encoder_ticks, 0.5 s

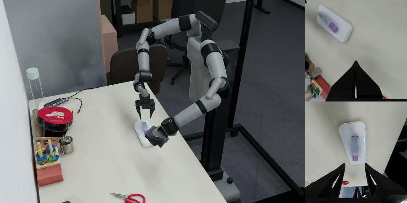R joints -74 13 -86 -92 -116 -58 9, 364 63 123, 4 16 -99, -98 21 -1, 53. L joints -48 66 -56 -79 -31 -60 -38, 397 287 117, -1 -41 -91, -49 80 -36, 0. Camera 865 1483 1254, -29 -77 -56, -93 36 0
1207,2191,1069,1006,723,1384,2145,53,1504,2800,1415,1154,1695,1362,1616,0

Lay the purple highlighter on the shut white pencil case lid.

done
